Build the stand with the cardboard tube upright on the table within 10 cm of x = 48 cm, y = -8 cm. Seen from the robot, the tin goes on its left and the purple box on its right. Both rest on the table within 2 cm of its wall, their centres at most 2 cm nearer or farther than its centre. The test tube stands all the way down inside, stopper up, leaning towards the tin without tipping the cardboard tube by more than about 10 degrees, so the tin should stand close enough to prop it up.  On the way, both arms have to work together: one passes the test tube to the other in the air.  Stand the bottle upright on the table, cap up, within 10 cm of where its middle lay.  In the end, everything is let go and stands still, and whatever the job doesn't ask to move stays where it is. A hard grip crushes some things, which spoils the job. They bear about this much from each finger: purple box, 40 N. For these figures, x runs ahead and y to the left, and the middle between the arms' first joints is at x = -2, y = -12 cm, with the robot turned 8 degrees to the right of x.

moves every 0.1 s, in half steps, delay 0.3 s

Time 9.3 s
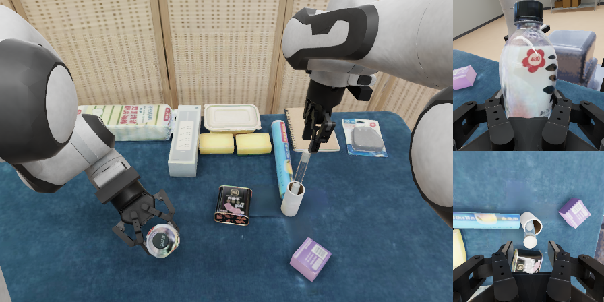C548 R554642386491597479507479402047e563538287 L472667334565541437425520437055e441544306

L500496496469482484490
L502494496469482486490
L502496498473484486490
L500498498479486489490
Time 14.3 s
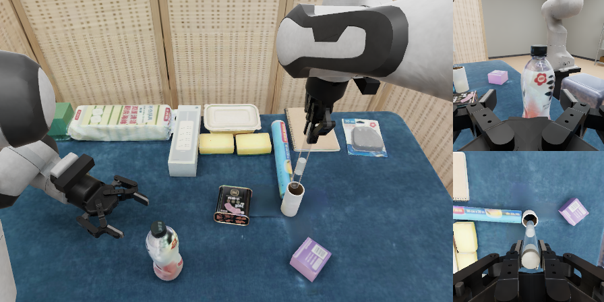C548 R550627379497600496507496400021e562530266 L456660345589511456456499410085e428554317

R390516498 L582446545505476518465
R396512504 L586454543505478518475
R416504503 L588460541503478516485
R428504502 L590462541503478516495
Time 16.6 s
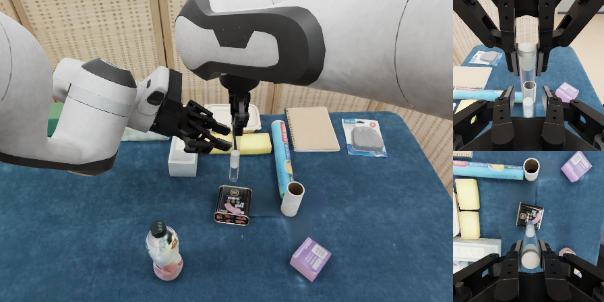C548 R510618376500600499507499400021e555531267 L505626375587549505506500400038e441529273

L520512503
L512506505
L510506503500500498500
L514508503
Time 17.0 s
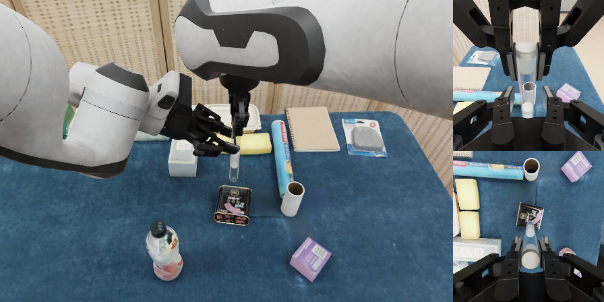C548 R510618376500600499507499400021e555531267 L509629375587550505506500400038e442530275

L516510503
L510506503
L504504502500498500462
L502502500500498500462
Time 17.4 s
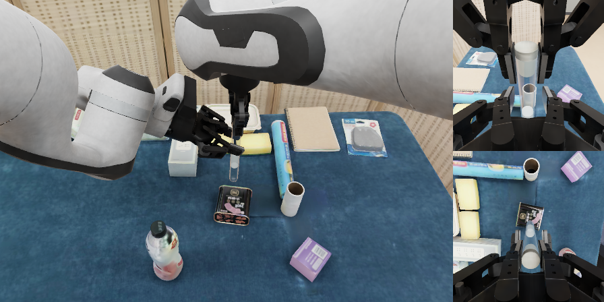C548 R510618376500600499507499400021e555531267 L512630375587549505506499400038e443530276

L500502500500500500465
L500500500500500500475
L500500500500500500480
L500500500500500500480
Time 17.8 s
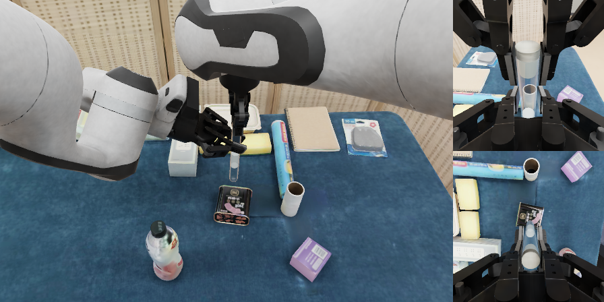C548 R510618376500600499507499400021e555531267 L512630376587549505506499400023e443530277

R500500502500500500525 L500500500500500500480
R500500502500500500525
R500500500500500500525
R500502498500500500518
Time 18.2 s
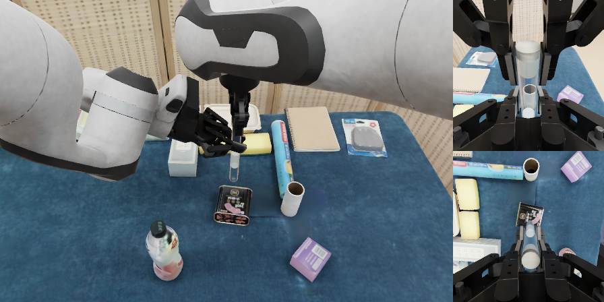C548 R510618376500600499507499400021e555531267 L512630376587549505506499400020e443530277

R522506499500502500509 L476500499
R544508502500504500500 L450500499
R564534502502508500500 L412498497
R564560498502510502500 L394496496
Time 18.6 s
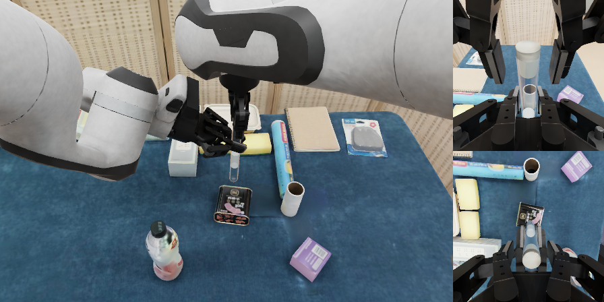C548 R510619376500600499506499400046e555531267 L512631376587549505507499400020e443530277

R546592493500508502500 L388498496
R532598494500508502500 L392498496
R514600497500508500500 L408498497
R508602494502508500500 L422496498
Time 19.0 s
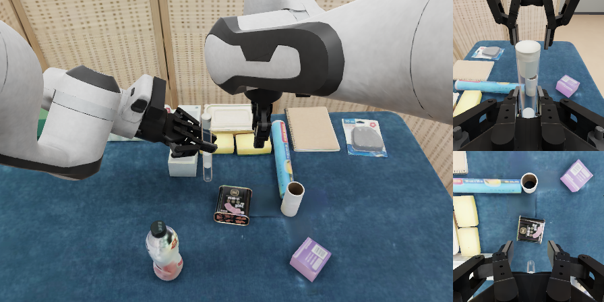C548 R522628376500600499500499400046e557530267 L494631376587549506507499400020e439530275

R506602494502508500500 L448498499
R506602494502508500500 L462500500
R506600496500508500500 L484502501
R504598498500508500500 L494500502
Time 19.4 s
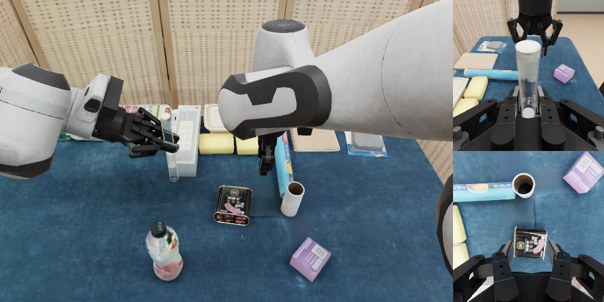C548 R526649375500600499494499400046e557532274 L475630375587549506507499400020e436530275

R504582498502506500500
R502568500502506500500
R502544500
R502534502
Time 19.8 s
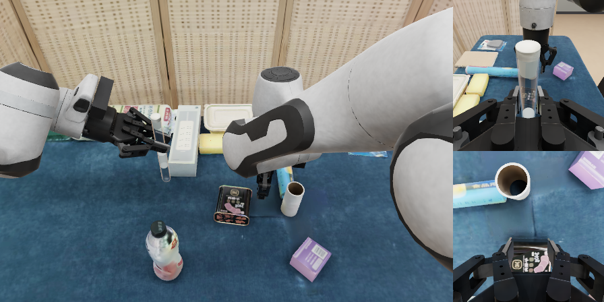C548 R527671373500600499489499401046e556537284 L471630375587549505507499400020e435530276

R502514502
hold
hold
hold
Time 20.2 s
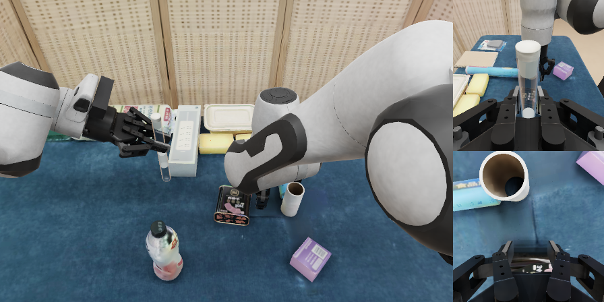C548 R527680373499600499486499401046e555540290 L471630375587549505506499400020e435530276

hold
hold
hold
hold
hold
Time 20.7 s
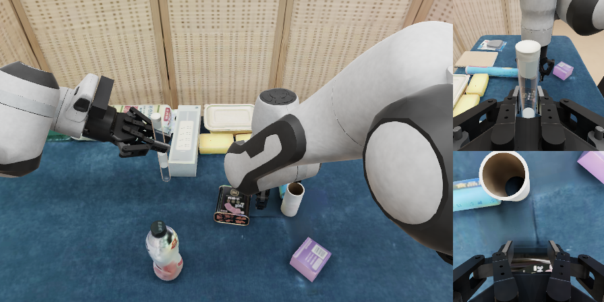C548 R527680373500600500486500401046e554541291 L471630375587549505506499400020e435530276

hold
R500522500
R500544500
R498556502
R498550504
R498532506
R498524504
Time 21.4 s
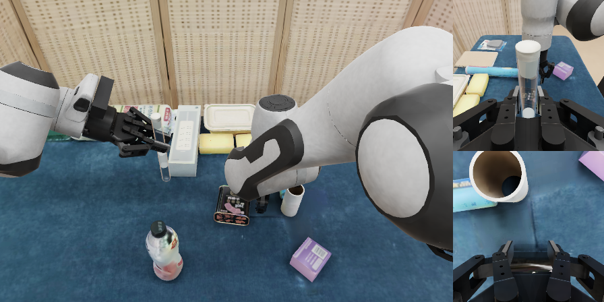C548 R527685373500600499486499401046e554542293 L471630375587549505506499400020e435530276

R492516504
R486510505
R478502507
R478500507
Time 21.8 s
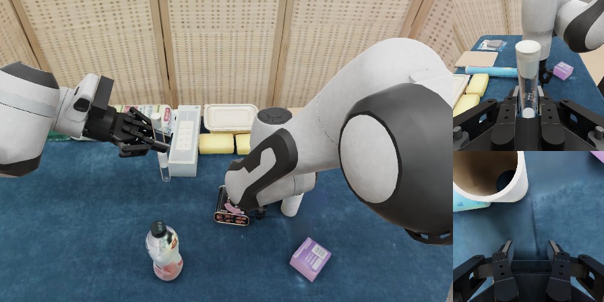C548 R527692373500600499486499401046e553546298 L471630375587549505506499400020e435530276

R463500510500494500500
R451500513500488500500
R435502512500486500500
R439502511498488500500
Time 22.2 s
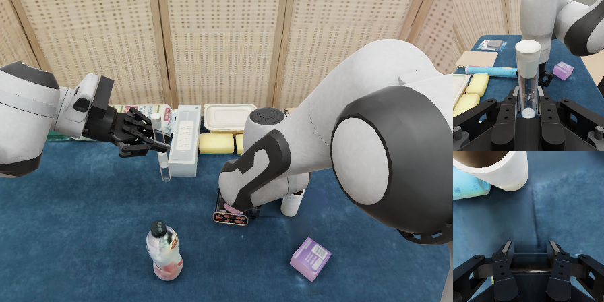C548 R523692374500600500487500401046e551547298 L471630375587549505506499400020e435530276

R461502508500492500500
R469502508500494500500
R472502504500494500500
R466504504500494502500
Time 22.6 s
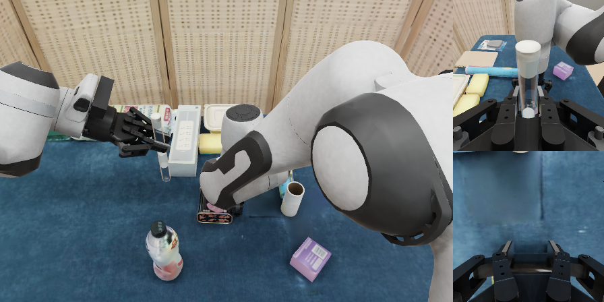C548 R511692375500600500497500400046e547549300 L471630375587549505506499400020e435530276

R470502504500494502500
R482504505
R484502505498496500500
R482502503
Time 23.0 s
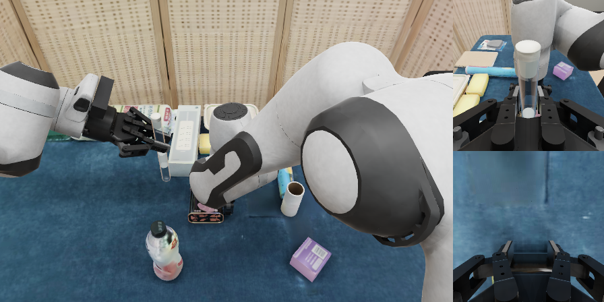C548 R505691376500600500501500400046e545550301 L471630375587549505506499400020e435530276

R482502503
R484504501500498500500
R486504501
R490504501
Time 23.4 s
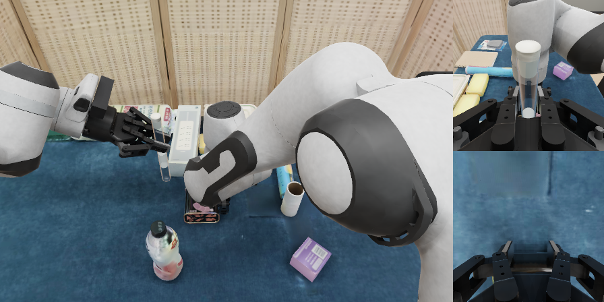C548 R502691377500600499503499400046e544551301 L471630375587549505506499400020e435530276

R496502502
R498502502
R498502502
R498502502
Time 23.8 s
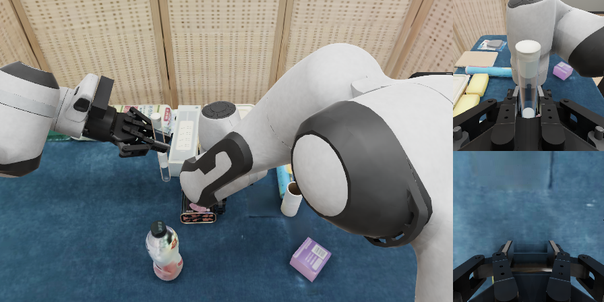C548 R500691377501600500504499400046e543551301 L471630375587549505506499400020e435530276

R498502502
hold
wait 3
R514486501
R528470502500498502500
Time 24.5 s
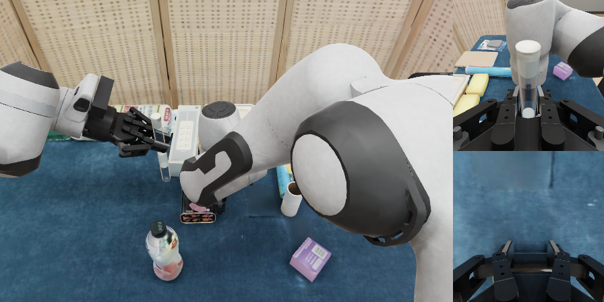C548 R500692377501600499504499400046e544551301 L471630375587549505506499400020e435530276

R556448499500498500526
R572440496500498500526
R584444495500498500524
R588452495500500502515
R593460493500500500506
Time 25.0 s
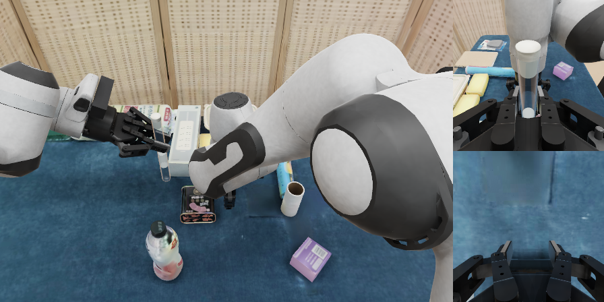C548 R508685378500600500505500400053e548547298 L471630375587549505506499400020e435530276

R591462493
R587466493
R586468495
R574476494
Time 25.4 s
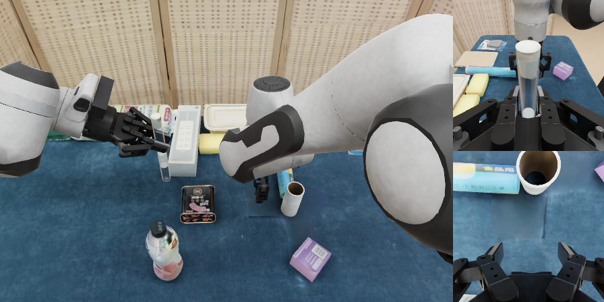C548 R527675378500600500505500400072e555540290 L471630375587549505506499400020e435530276

R562482494500498502500
R540494494
R528502496
R512504497
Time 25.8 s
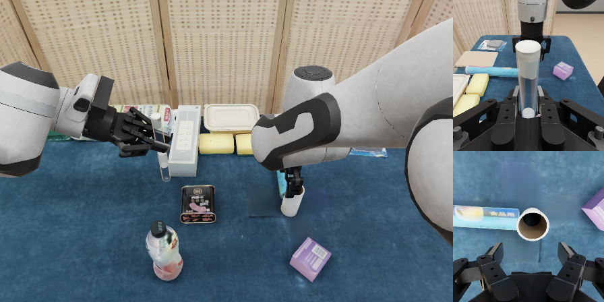C548 R544669377500600500506500400072e560537284 L471630375587549505506499400020e435530276

hold
hold
hold
R500518500
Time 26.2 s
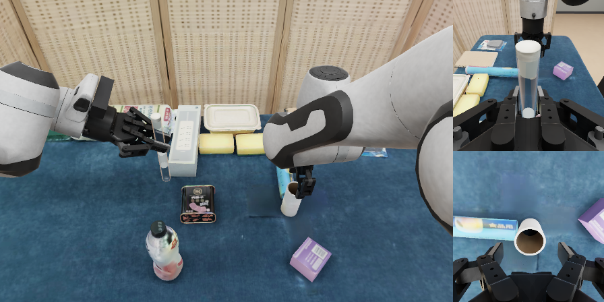C548 R549669377500600500506500400072e561536283 L471630375587549505506499400020e435530276

R500534500
R500532500
R502524502
R504516502
R502522500
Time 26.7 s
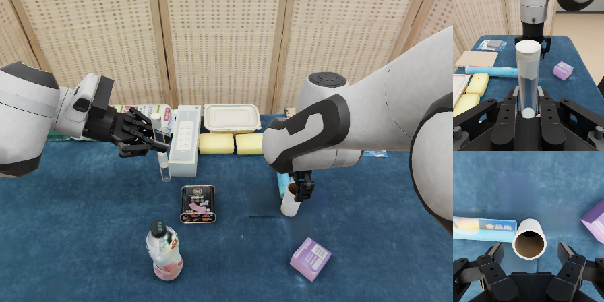C548 R549673376499600500506500400072e561537286 L471630375587549505506499400020e435530276

R502524500
R502516500
R502512500
R502512500
